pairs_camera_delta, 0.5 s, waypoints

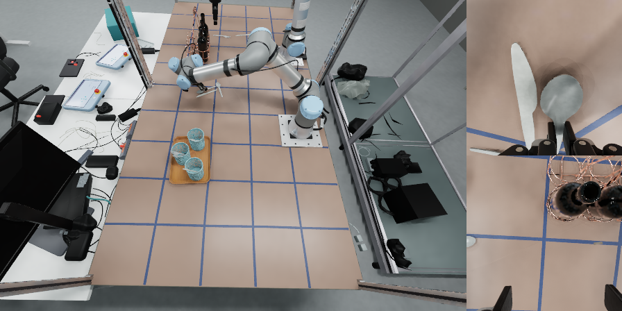R -116 -869 1282, -7 45 89, -5 -89 45, 88. L -199 -475 1410, 47 16 87, -49 -77 41, 12. Camera 1026, 4 -49 -87

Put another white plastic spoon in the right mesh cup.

L: position x=+0 y=+4 z=-47 rotation rx=-2.0 ry=-7.6 rz=+3.4 grip=-12
